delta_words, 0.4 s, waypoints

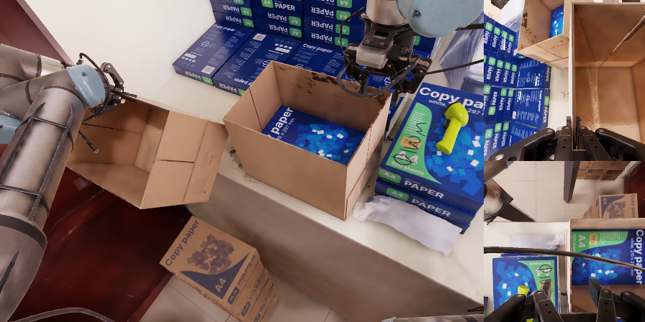R 160 492 469, 0 100 0, -82 0 57, 57. L -404 515 619, 50 79 36, -42 58 -69, 5. Camera 846, -18 80 58, 98 22 0

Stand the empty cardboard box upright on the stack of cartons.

R right 0 tipaway 0 close 1 L left 36 down 145 near 83 tipnear 14 cw 2 tipleft 7 close 5
